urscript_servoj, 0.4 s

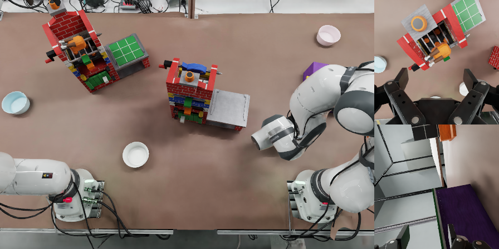R joints 33 25 10 -156 -74 89 -81, 324 -570 127, 44 -89 -5, 10 10 -99, 58. L joints -1 -1 -2 -90 -2 89 0, 546 501 492, 0 -4 -100, -5 -100 4, 88. Camera -68 31 1063, 32 0 -95, 1 -100 0
servoj([0.5821, 0.4369, 0.1709, -2.7190, -1.2909, 1.5577, -1.4113]) # right
rq_move(85) # right
servoj([-0.0230, -0.0249, -0.0266, -1.5635, -0.0344, 1.5465, 0.0045]) # left
rq_move(0) # left

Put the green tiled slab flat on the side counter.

servoj([0.5746, 0.5520, 0.1270, -2.6655, -1.3600, 1.5282, -1.4875]) # right
rq_move(86) # right
